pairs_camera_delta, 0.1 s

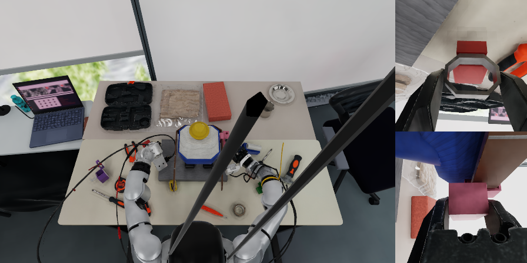R 119 48 944, -68 -64 36, 0 -49 -87, 32. L -210 81 1014, -28 6 96, -83 49 -27, 46. Camera 981, 0 -49 -87

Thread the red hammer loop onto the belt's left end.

R: position x=+0 y=+0 z=+0 grip=-32 | L: position x=+0 y=+0 z=+0 rotation rx=+0.0 ry=+0.0 rz=-0.1 grip=-46
